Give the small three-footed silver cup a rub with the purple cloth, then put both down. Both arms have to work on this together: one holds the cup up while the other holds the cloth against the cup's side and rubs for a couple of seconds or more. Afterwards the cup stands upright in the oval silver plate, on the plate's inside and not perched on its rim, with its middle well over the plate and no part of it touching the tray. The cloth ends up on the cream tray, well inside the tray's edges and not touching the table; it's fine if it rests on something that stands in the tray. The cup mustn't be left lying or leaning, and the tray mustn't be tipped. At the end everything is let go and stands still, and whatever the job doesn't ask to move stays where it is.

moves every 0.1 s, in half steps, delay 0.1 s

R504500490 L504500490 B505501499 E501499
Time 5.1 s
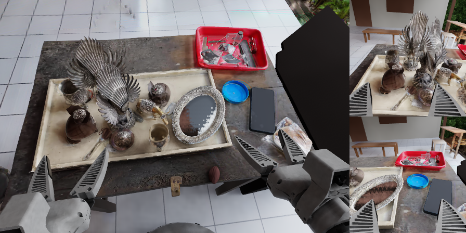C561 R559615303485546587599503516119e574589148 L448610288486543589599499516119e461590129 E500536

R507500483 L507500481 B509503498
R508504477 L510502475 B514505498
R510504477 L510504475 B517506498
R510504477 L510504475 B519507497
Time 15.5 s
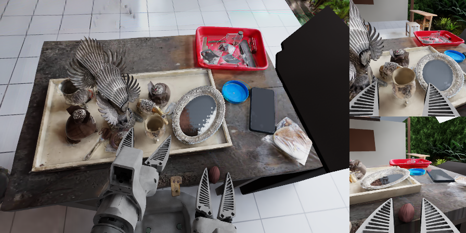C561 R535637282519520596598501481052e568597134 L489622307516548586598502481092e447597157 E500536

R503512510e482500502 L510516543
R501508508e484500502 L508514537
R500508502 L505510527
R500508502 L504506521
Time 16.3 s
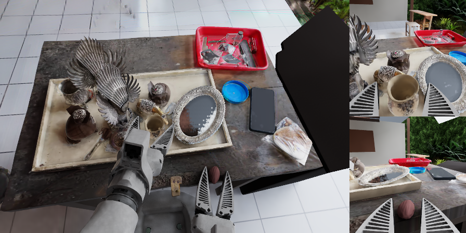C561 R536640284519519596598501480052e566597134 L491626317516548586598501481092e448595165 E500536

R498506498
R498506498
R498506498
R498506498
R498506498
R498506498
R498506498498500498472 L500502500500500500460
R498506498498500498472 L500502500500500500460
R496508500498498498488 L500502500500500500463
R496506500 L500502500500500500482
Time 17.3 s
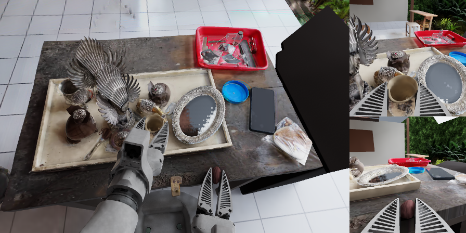C561 R536640284520519596598500480028e565597134 L491626317516548586598501481054e449595165 E500536

R496506500 L500500500500500500482
R496506500 L500500500500500500482
R496506500498498500507
R496506500
R496494500 L500498500
R498480500 L500494498
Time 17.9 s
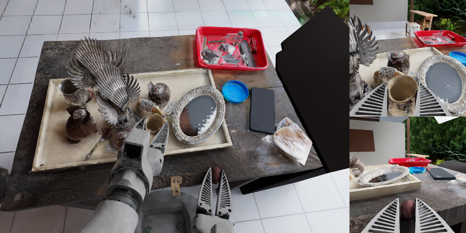C561 R536640284519519596598500480027e565597134 L491626317516547586598501481054e449595165 E500536

R498458502500496500500e489494473 L500490498
R498444504502492500500e491492467 L500486498
R483448506502482500500 L500482498
R480452516502472500500 L498478500
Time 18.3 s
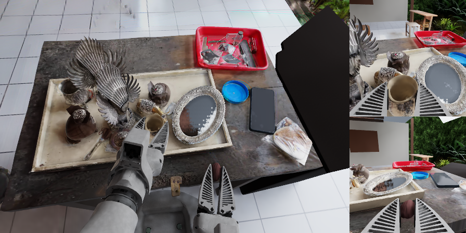C561 R534631285513519597599501486027e567596131 L491624316516548586598501481054e449595165 E500536

R478462522502464500500 L498474500
R473468523502460498500 L500472500502502500490
R471476523502460496500 L500468502502506500490
R471478525504458498500 L498468502500508500490
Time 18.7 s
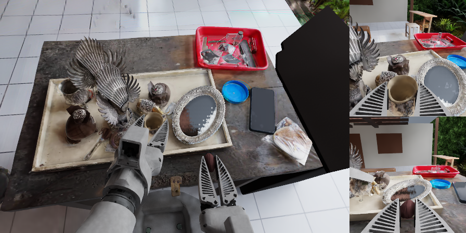C561 R528625289491518598600502509027e578596131 L491621316517548586598501480054e449595166 E500536

R471476527504458498500 L496466504500508500490
R473476529504458498500 L498468504502510500490
R473476531504458498500 L497472506502512502490
R475474532506460499500 L495478508502512502490
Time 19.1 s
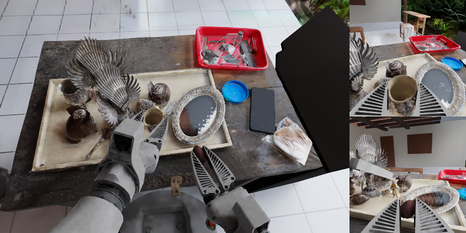C561 R519621294457517589590503543027e593594142 L491615316523548585596501473054e444593169 E500536

R474474534506460499500 L495480508502510500490
R476474536506460499500 L495484506500510500490
R478470538506460499500 L497488506500510500490
R474470537504460500500 L495490506502508502490
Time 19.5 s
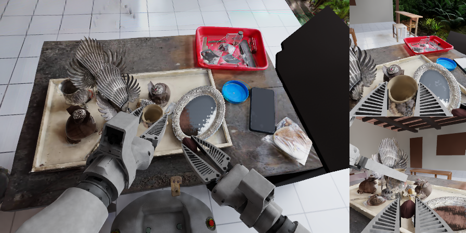C561 R513618298432515572573502569027e598592157 L491612317530547583594501466054e438591171 E500536

R474470537504464500500 L497490506502506502490
R474470537506468501500 L499490506500506500490
R472472535506474501500 L500490504500506500490
R470474535504480500500 L498492504502506500490
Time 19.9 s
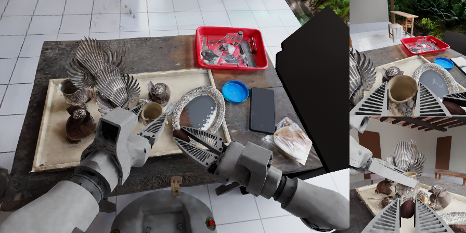C561 R507615303416514552552501585027e596589176 L491611318533547582592501462054e435589173 E500536

R469480529504488500500 L498494502
R471486525504494500500 L498494504
R481492512 L500494502
R492494503 L502494502
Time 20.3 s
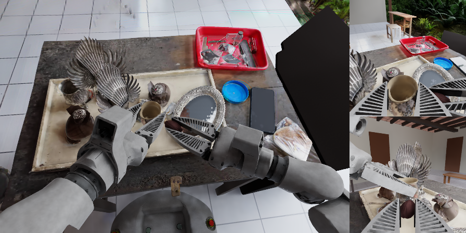C561 R501613308412513545546501589027e590587186 L491611318535547581592501460054e433589174 E500536

L502496502
L502496500
hold
hold
hold
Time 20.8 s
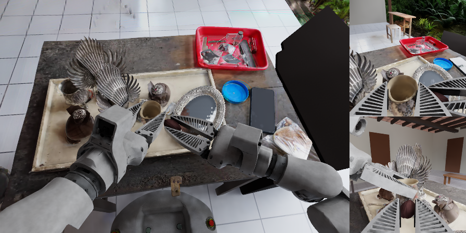C561 R501612308412513545545500589027e589587187 L491610318535547581592501460054e433589174 E500536

hold
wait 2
R506508497 L493498485
R513514493498500498500 L487496469498502500490
R510524497493504491500 L474502445
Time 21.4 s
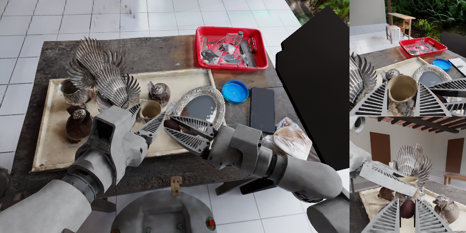C561 R501613307412513545545500589027e590587186 L490609317536546581591501459054e432589172 E500536

R504526500492506485500 L467504430
R496528504490508481500 L466508424
R487532505486508478500 L468508422
R481532506482510476500 L471508433
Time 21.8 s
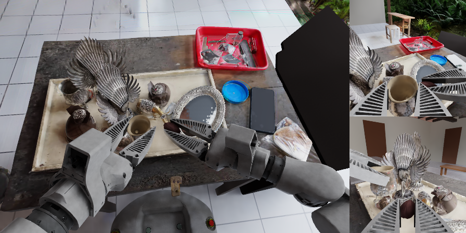C561 R500618308416525548549500587027e592587185 L484607304536546581591501459054e428591162 E500536

R477528512483512472500 L476508441
R475528511483510472500 L481508454
R474524513485510474500 L486508462
R474520515486510476500 L492508477
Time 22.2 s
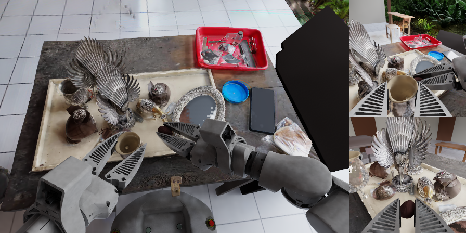C561 R496625309426546549556501583027e591585190 L480607294536547581591501459054e425592152 E500536

R472518513486508478500 L497508490
R474524515490508481500 L498506496
R476530518492508485500 L498504498e490496501
R480532514493504491500 L498504498e488494501
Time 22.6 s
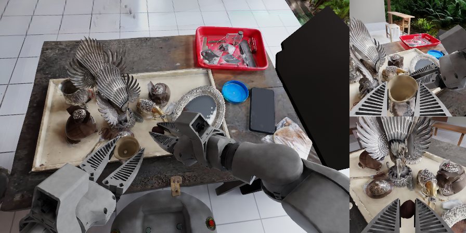C561 R490631312437561549561500579027e583583198 L479607292536547580591501458054e424592150 E500536

R484530514496502496500 L492502501
R491524511
R491518509
R497510506
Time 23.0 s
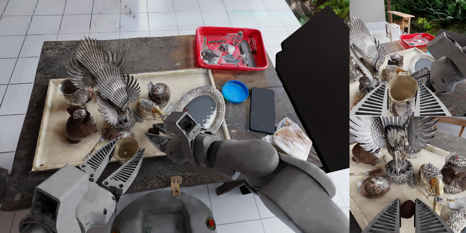C561 R487637314440564548562500578027e577582200 L479608292536547580591501459054e423592150 E500536

R500502504
hold
hold
hold
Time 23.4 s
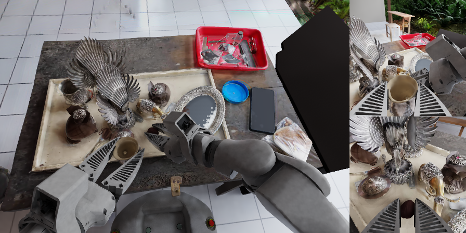C561 R487638314440564548562500578027e576582200 L479608292536547580591501459054e423592150 E500536

hold
R502500500500500500519
R502500500500500500519
R502500500500500500511
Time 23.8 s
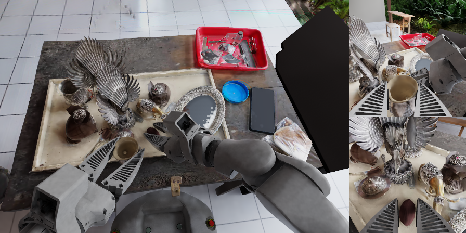C561 R487638314440564548562500578038e576582201 L479608292536547580591501459054e423592150 E500536

hold
hold
hold
hold
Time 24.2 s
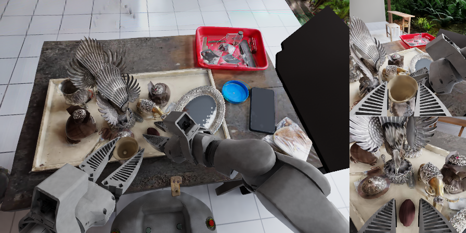C561 R487638315440564548562500578044e576582201 L479608292536547580591501459054e423592150 E500536

R502500496496504496500
R505498494493508491500
R503492494489510489500
R503492492489510489500
R499492494491508493500
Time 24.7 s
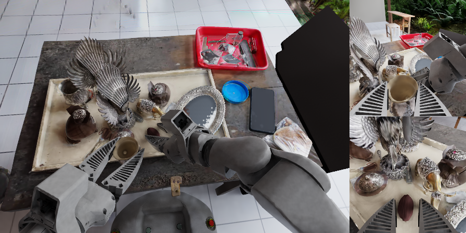C561 R489639314448570548567499575044e573581203 L479608292536547580591501459054e423592150 E500536

R497492494492506495500
R498496496494504497500
R496496498
hold
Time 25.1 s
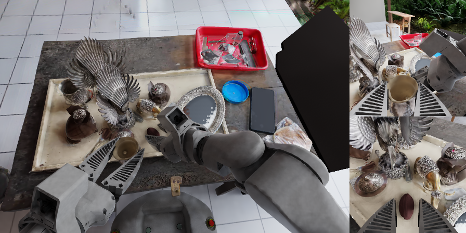C561 R489638313452574547569499572044e570579205 L479608292536547580591501459054e423592150 E500536

hold
hold
hold
hold
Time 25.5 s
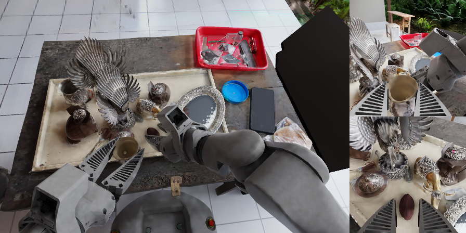C561 R489638313452574546569500572044e569579205 L479608292536547580591501459054e423592150 E500536

R498504500500512500494
R494506499500524500494
R483514486498514502500
R484514484
R496510496
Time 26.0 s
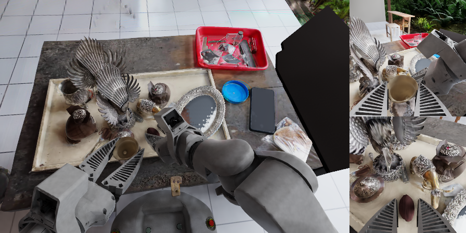C561 R489638314457574551577500564038e564582202 L479608292536547580591501459054e423592150 E500536

R498508498
R498508498e512498501
R500500500
R500500500
